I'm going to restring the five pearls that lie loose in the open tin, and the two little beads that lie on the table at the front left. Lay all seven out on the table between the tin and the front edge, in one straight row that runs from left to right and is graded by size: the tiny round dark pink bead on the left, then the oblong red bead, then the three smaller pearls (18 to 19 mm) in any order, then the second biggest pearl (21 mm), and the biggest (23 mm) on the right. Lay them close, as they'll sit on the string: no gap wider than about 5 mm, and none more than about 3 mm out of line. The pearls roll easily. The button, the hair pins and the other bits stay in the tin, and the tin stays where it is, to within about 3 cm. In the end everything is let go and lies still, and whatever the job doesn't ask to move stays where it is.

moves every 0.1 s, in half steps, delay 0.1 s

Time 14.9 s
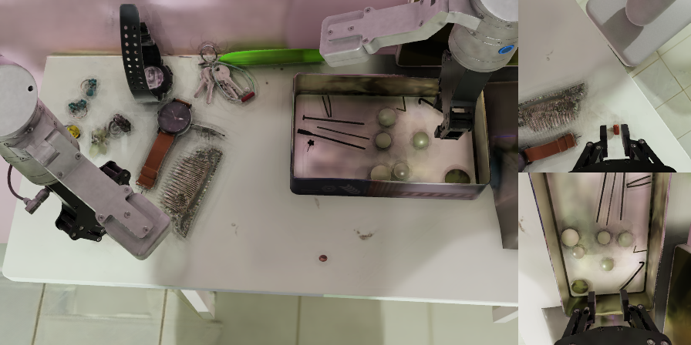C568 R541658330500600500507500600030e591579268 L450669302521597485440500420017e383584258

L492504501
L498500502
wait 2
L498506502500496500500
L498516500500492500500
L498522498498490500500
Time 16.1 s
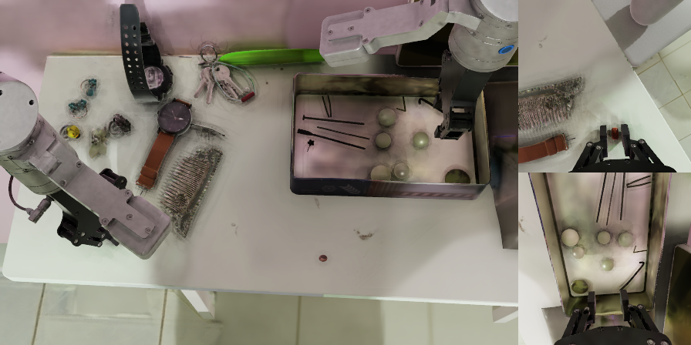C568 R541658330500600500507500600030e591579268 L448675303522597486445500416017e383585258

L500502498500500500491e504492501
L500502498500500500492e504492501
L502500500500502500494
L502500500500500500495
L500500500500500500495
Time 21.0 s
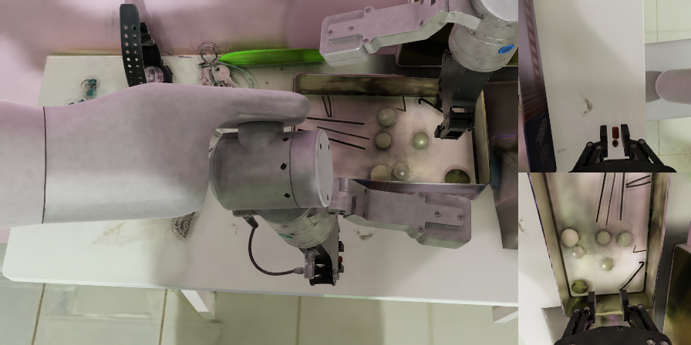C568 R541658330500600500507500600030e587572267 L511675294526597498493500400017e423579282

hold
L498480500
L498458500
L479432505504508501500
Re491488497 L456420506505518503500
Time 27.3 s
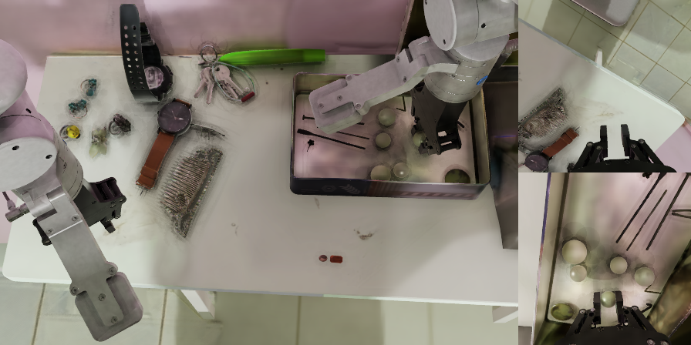C568 R539673330500600499473501596017e585577271 L446661299500600499415500448017e387570253

R488404490
R470420460504498501490
R453448432504496499490
R444476409
R442488410500496502490
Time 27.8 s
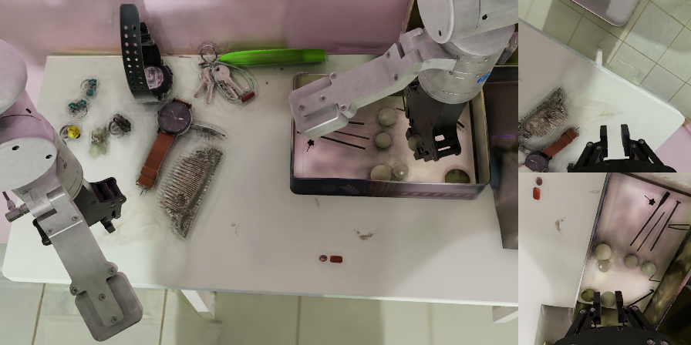C568 R532657320500600500473500596017e586569265 L446661299500600499415500448017e387570253

R444498407
R444502407502496500490
R452530420
R458556434
R475562455
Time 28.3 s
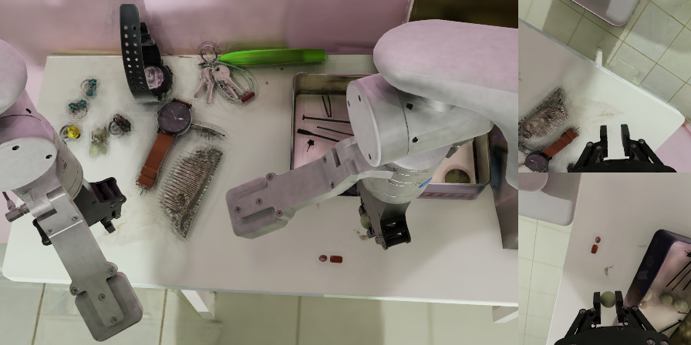C568 R519661299500600502471498596017e587567264 L446661299500600499415500448017e387570253

R488552473496496501490
R497538490
R499532494
R499518496
R501506496
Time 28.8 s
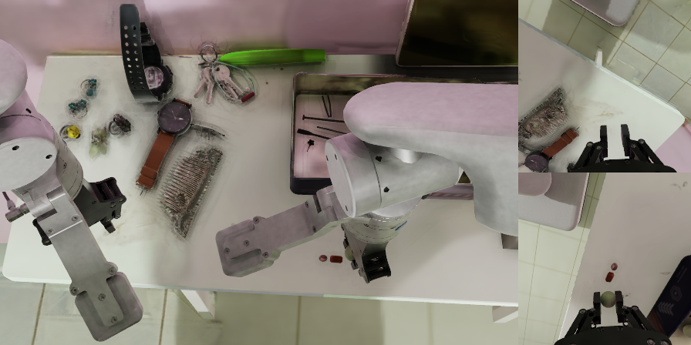C568 R516671295499600500470500595017e586573269 L446661299500600499415500448017e387570253

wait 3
R500504500
R502506500
R502512500
R502516498
R502514498
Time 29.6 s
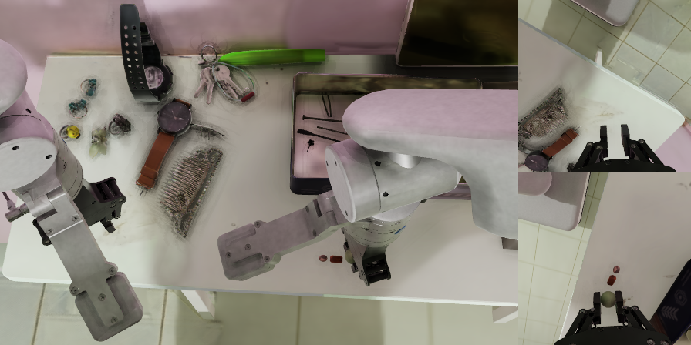C568 R517673294499600500470500595017e586574269 L446661299500600499415500448017e387570253

R500510498
R500506500
Re492490499
Re492490499
hold
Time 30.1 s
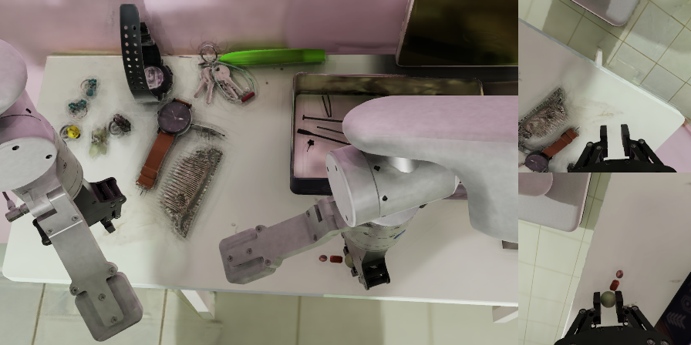C568 R517675294499600499470500595017e585574270 L446661299500600499415500448017e387570253

hold
hold
R498500500500500500514
R498500500500500500514
R500500500500500500512
hold
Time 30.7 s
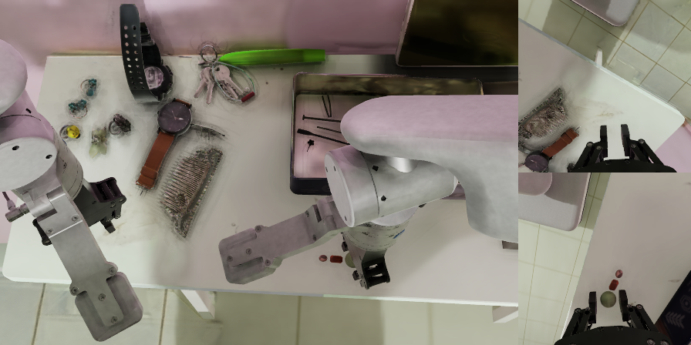C568 R517675294500600500470500595028e585573269 L446661299500600499415500448017e387570253

hold
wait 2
R500476502500498500500
R500454502
R506426529502484500500
R512410551502470502500
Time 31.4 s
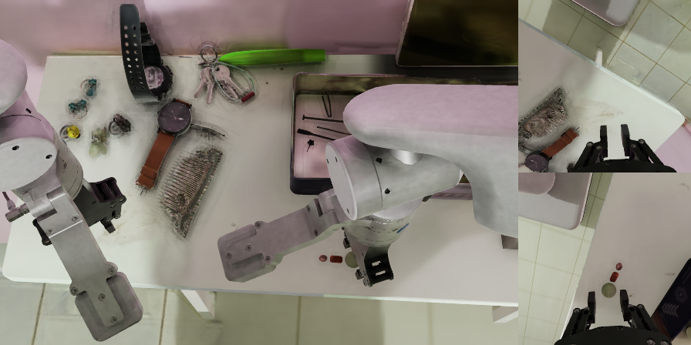C568 R517669294500600498466501594030e585571268 L446661299500600499415500448017e387570253

R525434589504462499500
R532468608504458499500
R537492614502460500500
R535502610500460500500
R530522595498466498500
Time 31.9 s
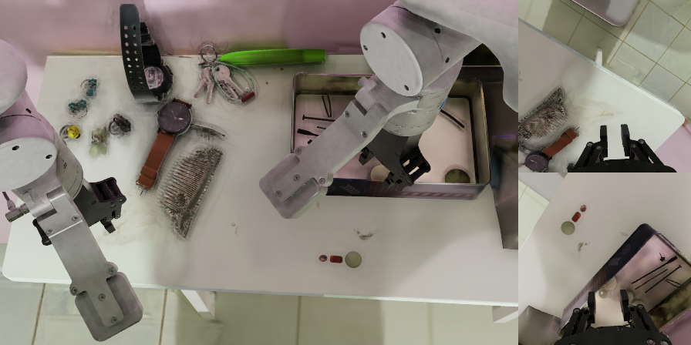C568 R523657317499600501434499575030e583567267 L446661299500600499415500448017e387570253

R526538579498474498500
R514546542498486498500
R506546515500494498500e484512515
R502530500e489500506
R504510497
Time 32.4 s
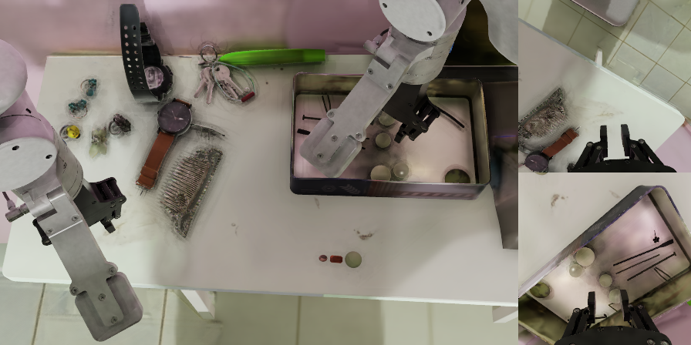C568 R527665331500600501423499563030e578573273 L446661299500600499415500448017e387570253

hold
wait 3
R500510500
R498516500
R500526500
R500530502
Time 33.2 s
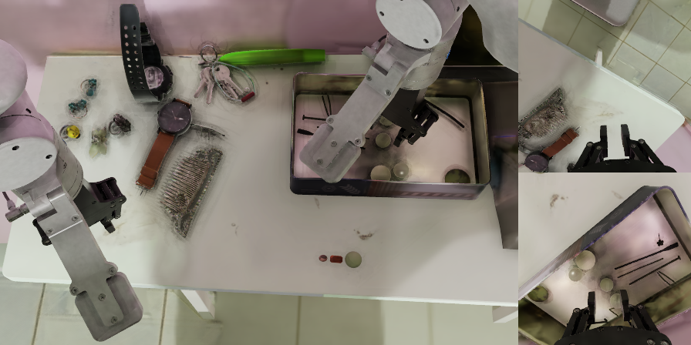C568 R527668331500600501422500563030e577573274 L446661299500600499415500448017e387570253

R502530500
R502528500
R502522500
R502518500
R502510500498502500471
